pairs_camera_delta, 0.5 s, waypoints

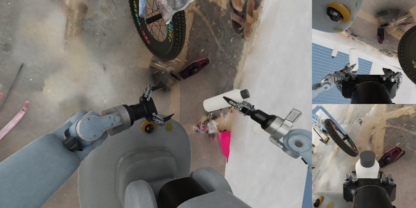R 332 -31 653, -65 -57 51, 67 -11 73, 65. L 51 -13 529, 77 -27 58, -35 -94 3, 103. Camera 836, 37 11 -92

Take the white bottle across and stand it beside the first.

R: position x=+68 y=+18 z=+36 rotation rx=-8.9 ry=+2.8 rz=+12.2 grip=-40 | L: position x=-4 y=+2 z=-1 rotation rx=-0.1 ry=+0.2 rz=-0.1 grip=-1
